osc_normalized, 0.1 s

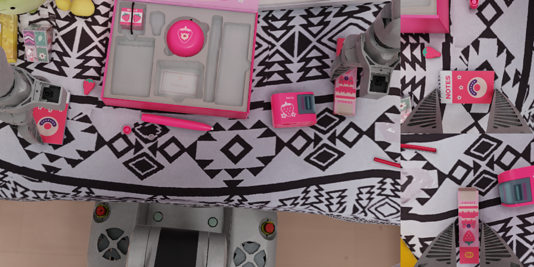R 490 -340 28, 0 0 -100, 0 100 0, 57. L 340 321 18, 0 0 -100, -100 0 0, 118. Base. Camera 130 -47 1084, 18 2 -98, 10 -100 0

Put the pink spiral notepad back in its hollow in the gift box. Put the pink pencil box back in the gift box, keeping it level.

[-0.001, 0.001, -0.012, 0.000, 0.000, 0.000, 0.06, -0.004, -0.001, -0.011, 0.000, 0.000, 0.000, -0.99, 0.000, 0.000, 0.000]
